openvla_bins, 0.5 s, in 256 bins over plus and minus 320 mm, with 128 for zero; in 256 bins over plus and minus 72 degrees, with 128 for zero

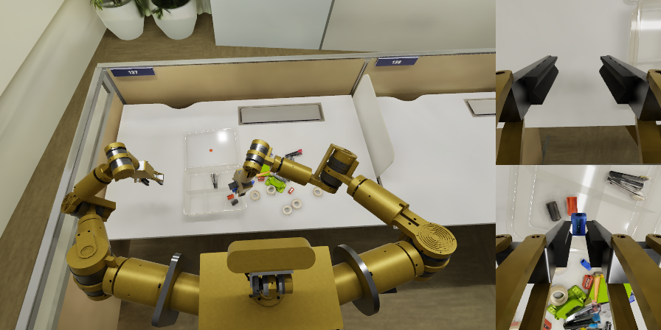R -52 113 1252, -18 28 94, -35 -91 20, 16. L -422 80 1219, 1 34 94, 100 -5 1, 50. Camera 1266, -1 -47 -89

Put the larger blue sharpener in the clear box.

128 133 137 128 128 128 0 128 128 128 128 128 128 144
